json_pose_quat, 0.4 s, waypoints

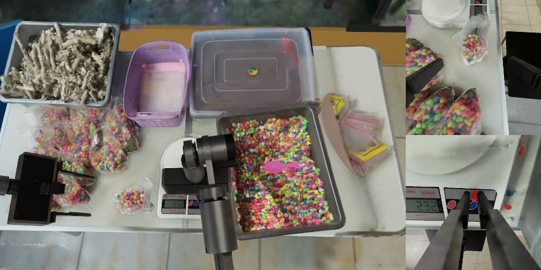R 410 -100 33, -9 0 -100, 9 -100 -1, 9. L 378 191 113, 7 -65 -76, -99 -11 0, 91. Camera 239 -195 964, 35 11 -93, 8 -99 -8
{"right": {"position": [0.410, -0.100, 0.033], "rotation": [0.002, -0.998, -0.044, 0.044], "gripper": 0.009}, "left": {"position": [0.378, 0.191, 0.113], "rotation": [0.232, 0.697, -0.627, 0.260], "gripper": 0.091}}

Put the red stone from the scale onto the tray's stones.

{"right": {"position": [0.412, -0.103, 0.055], "gripper": 0.003}, "left": {"rotation": [0.231, 0.696, -0.627, 0.260], "gripper": 0.092}}
